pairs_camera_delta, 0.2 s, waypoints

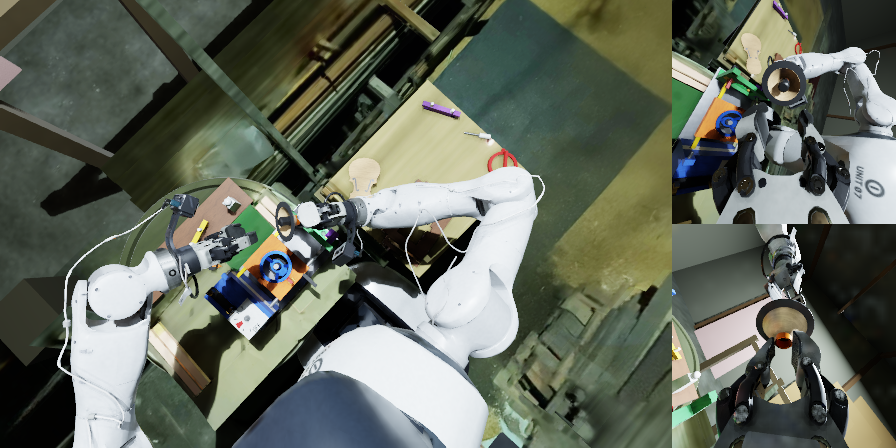R -85 -9 780, -83 15 -54, 44 -41 -80, 22. L -187 26 703, 73 -35 59, 64 4 -77, 39. Camera 1132, 0 -10 -99

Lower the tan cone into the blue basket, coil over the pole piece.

R: position x=-8 y=+0 z=-4 rotation rx=+0.4 ry=-2.0 rz=+0.1 grip=-6 | L: position x=+0 y=+0 z=+0 grip=+1
